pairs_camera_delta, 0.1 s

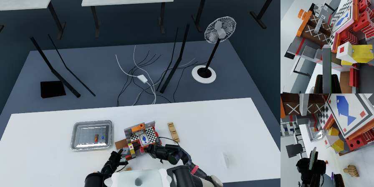R 44 421 1223, -80 8 60, 49 67 55, 18. L -141 442 1261, 51 -59 63, 39 81 43, 8. Camera 1426, -2 -57 -82

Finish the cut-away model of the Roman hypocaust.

R: position x=+26 y=+15 z=+39 rotation rx=+11.6 ry=+6.3 rz=-5.2 | L: position x=+0 y=+0 z=+0 rotation rx=+0.0 ry=+0.0 rz=+0.1 grip=-8
